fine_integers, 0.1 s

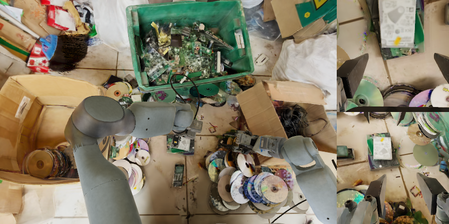R 385 -136 253, 34 54 -77, 94 -26 24, 41. L 431 55 126, 0 -7 -100, -97 26 -2, 83. Camera 148 196 1158, 37 -9 -92, -4 -100 9
38506,-13563,25259,-21306,-17726,-9595,4132,43078,5548,12583,18899,-24557,937,8255

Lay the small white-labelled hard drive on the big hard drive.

38522,-13553,25274,-21299,-17743,-9578,4171,43348,8638,16819,18533,-24170,1813,8310
